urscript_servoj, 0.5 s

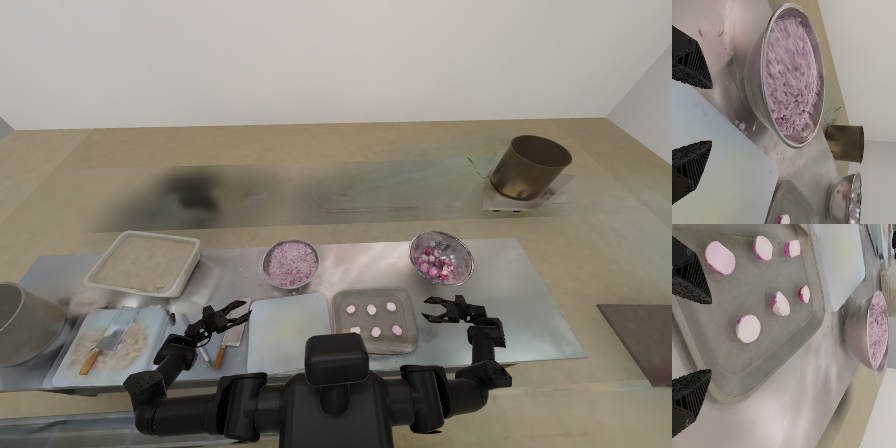R joints -10 -53 9 -45 -29 -27 83, 390 -452 115, 36 77 -53, 91 -42 0, 61. L joints -1 80 -43 -78 64 -32 -42, 420 394 150, 59 -70 -41, -76 -65 0, 50. Camera -40 3 1346, 62 -3 -78, -5 -100 1
servoj([-0.1766, -0.9281, 0.1549, -0.7857, -0.5036, -0.4723, 1.4505]) # right
rq_move(91) # right
servoj([-0.0172, 1.3971, -0.7478, -1.3558, 1.1206, -0.5562, -0.7274]) # left
rq_move(121) # left

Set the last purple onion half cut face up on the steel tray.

halt
